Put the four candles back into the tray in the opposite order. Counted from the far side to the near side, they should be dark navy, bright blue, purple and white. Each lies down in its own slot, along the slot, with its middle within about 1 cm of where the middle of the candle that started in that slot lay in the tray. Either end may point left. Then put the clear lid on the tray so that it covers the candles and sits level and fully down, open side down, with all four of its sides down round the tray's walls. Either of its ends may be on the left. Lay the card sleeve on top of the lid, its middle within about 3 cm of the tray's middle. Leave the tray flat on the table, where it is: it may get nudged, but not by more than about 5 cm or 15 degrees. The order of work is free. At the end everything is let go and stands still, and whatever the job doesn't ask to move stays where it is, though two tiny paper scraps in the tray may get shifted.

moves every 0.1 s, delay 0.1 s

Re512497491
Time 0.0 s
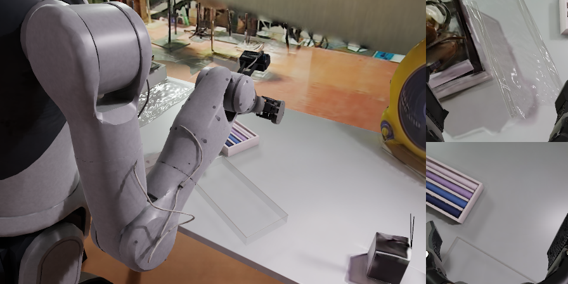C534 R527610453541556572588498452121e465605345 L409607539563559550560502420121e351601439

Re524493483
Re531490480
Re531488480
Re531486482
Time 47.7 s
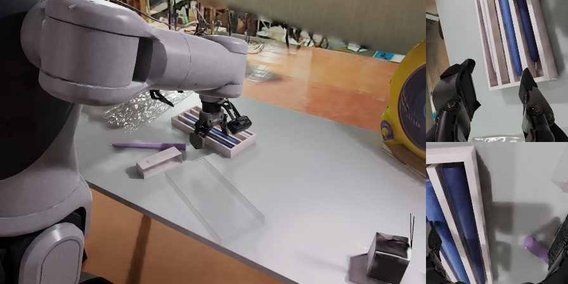C534 R494656475500599485428490431122e499562410 L466637518580553471440570462045e361575488

R492503499e497507498
R492503499
R494503498
R494503498
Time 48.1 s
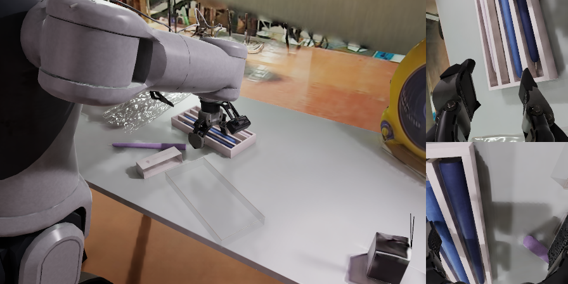C534 R494656475500599486428490431122e498564410 L466637518580553471440570462045e361575488

R494503498
R495503498
R493497499499498502500 L499500504
R491492500499497502500 L498500508
R503490508505497496500 L498500507
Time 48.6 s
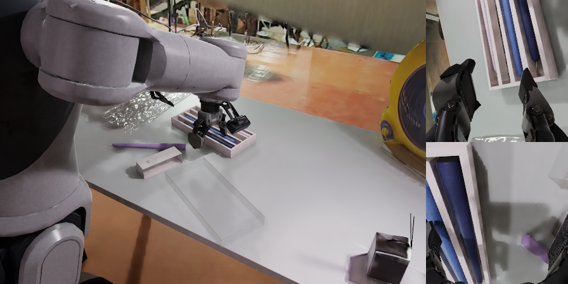C534 R492656475499599485429488430122e498563410 L466637518580553471440570462045e361575488

R517488516511498490500 L499501503
R525488517513499488500
R525489516513498489500
R524489516513498489500
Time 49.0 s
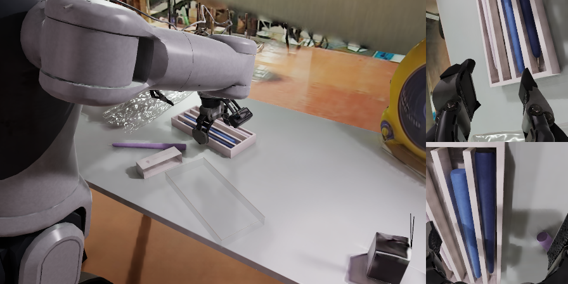C534 R500651482514599501432511428121e504561407 L466637520580553471440570462045e362574488

R525489516513498488500
R522489514513498488500
R519490512512499488500
R515491509512499488500
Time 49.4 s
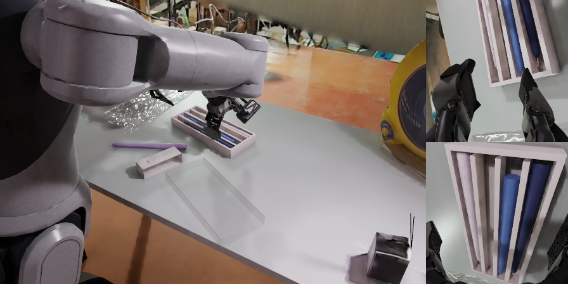C534 R510647488531593520437536431121e508559403 L466637520580553471440570462045e362574488

R512493508513498488500
R510494506512498489500
R510494505511498489500
R505497502507498493500
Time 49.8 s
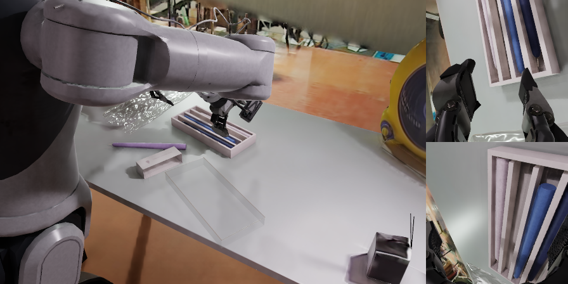C534 R514643491545583534446556437121e510559400 L466637520580553471440570462045e362574488

R503499501506499495500
R505497503507499494500
R505497503506499493500
R504499501504499495500
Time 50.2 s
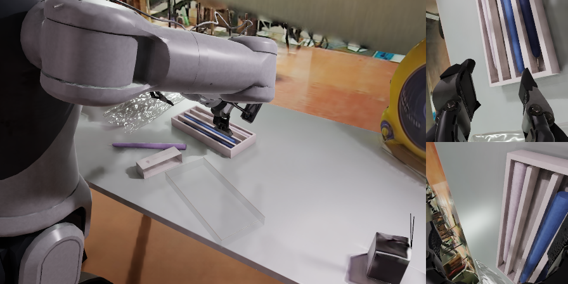C534 R517641493552574543453567442121e511560399 L466637520580553471440570462045e362574488

R501503500
R499506500
R499507500
R499505500
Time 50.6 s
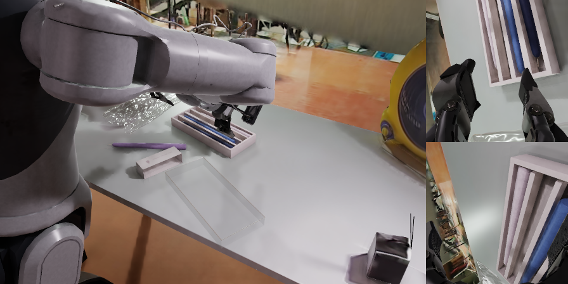C534 R518643493554571545456569443121e511560398 L466637520580553471440570462045e362574488

R499502500
hold
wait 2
R504502499502501500500
R510505497503502500500
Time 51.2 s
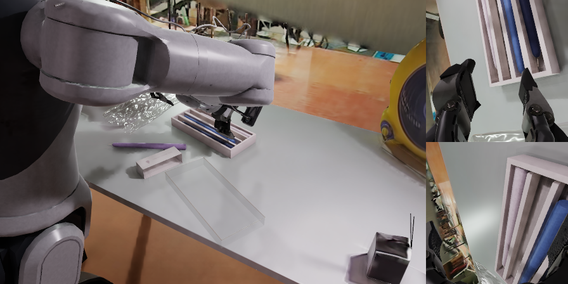C534 R518643493554571546456570444121e511561398 L466637520580553471440570462045e362574488

R507509493
R502510491
R497511491
R496514489
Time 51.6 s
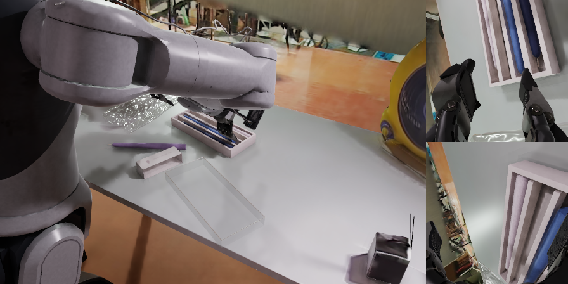C534 R520644492555569547455572447121e511562397 L466637520580553471440570462045e362574488

R499514487
R501514485497500501500
R501513486497500501500
R503513485496500501500
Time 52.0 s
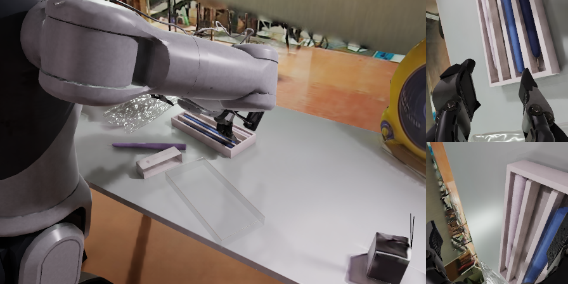C534 R519644491554568549455573448119e512562396 L466637520580553471440570462045e362574488

R505514484496500500500
R505514484496501500500
R506514483496501500500
R508514482496501500500
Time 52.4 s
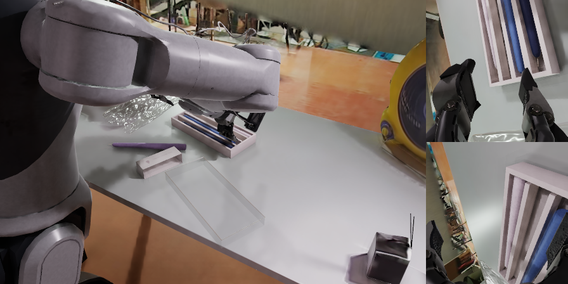C534 R520644491554568550455573448119e513562395 L466637520580553471440570462045e362574488

R507514483496501500500
R505514484496501500500
R503514486496501500500
R502514487496501500500
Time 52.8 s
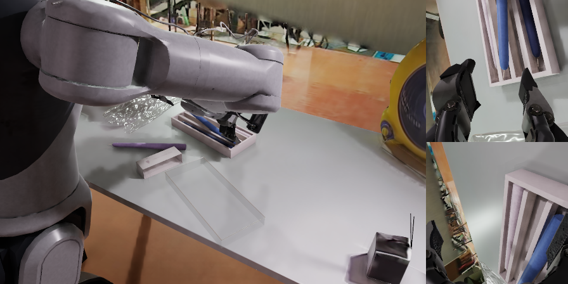C534 R522645489554568549455573448119e513562394 L466637520580553471440570462045e362574488

R501513488496500500500
R500513488496500500500
R500513488496500501500
R499513489496500501500
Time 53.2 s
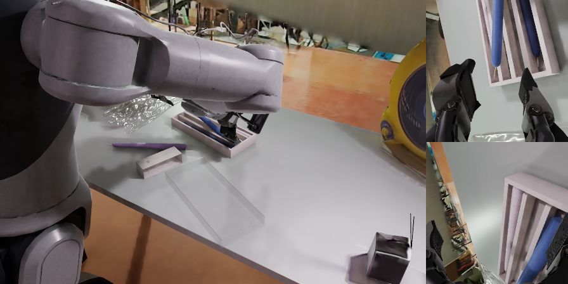C534 R522645489555568549455573448119e514562393 L466637520580553471440570462045e362574488

R499513489497500501500
R498512490497500501500
R498512490497500500500
R498512490497500500500
R498512490496500501500
R498512490496500501500
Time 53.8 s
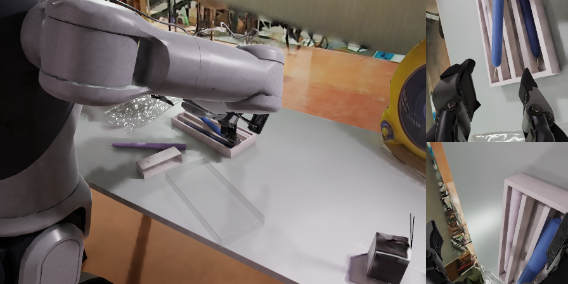C534 R522645488555568549455573448119e514562393 L466637520580553471440570462045e362574488

R499512490497500501500
R499512490497501501500
R499512490497501501500
R498512490497500501500 L508503497
R498512490497500501500 L516507494
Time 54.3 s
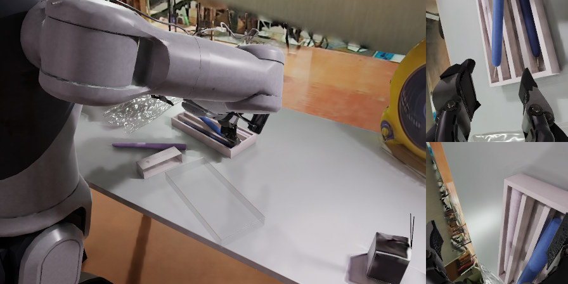C534 R522645488555568549455573448119e514562393 L467638520580553471440570462045e364575488

R498512490497500501500 L521513491
R498512490496500500500 L520517492
R498512490496501500500 L514514495499500501465
R498512490497500501500 L509508497499500501465
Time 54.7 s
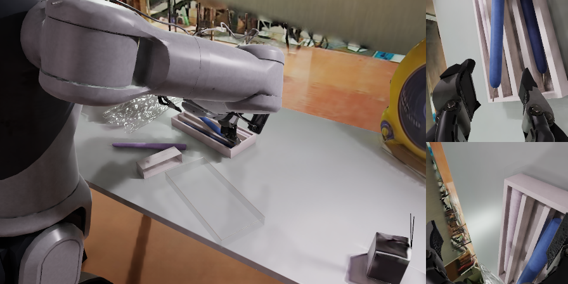C534 R522645488555568548455573448119e514562393 L474643516579553471439570462034e371576486

R498512490497500501500 L504503500500500500476
R499512490497500501500 L501501500500500500494
R497507496497500501500
R495501503497500501500
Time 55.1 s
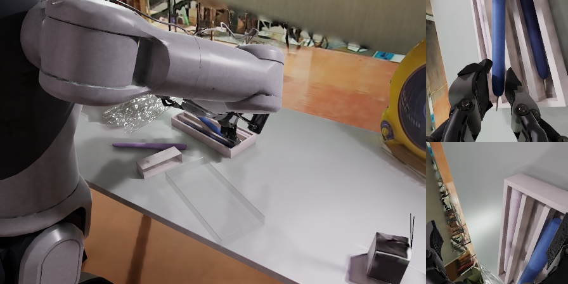C534 R522645488555568548455573448119e514562394 L475644516580553471439570462013e374575486

R493495506497500501460
R490489508498500501460 L500500499500500500506
R479492507500500507460
R469499505500500513460
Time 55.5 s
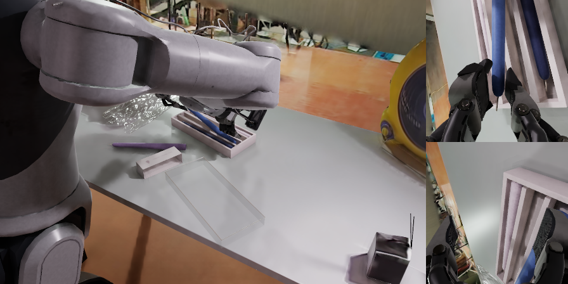C534 R519644490553572545453569445083e513561396 L475644516580553471439570462013e374575486

R464504502499500516463
R464505501499500517477
R466507509499499516492
R470510516499499514500
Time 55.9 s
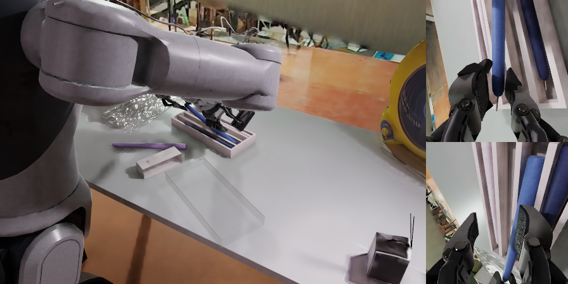C534 R504646492534583545438555444041e511562396 L475644516580553471439570462013e374576486

R478507516499500510500
R476508517499499510500
R472509520499499512500e483512512
R476508516499499510500e484511510
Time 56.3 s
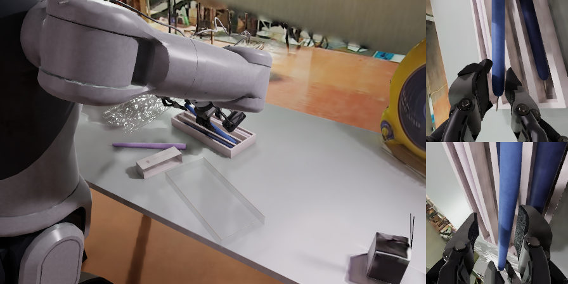C534 R496649498522587544432546443041e508564400 L475644516579553471439570462013e374576486

R484508510499500505460
R491509507500500501460
R493505505500500500472
R495503501500500501484
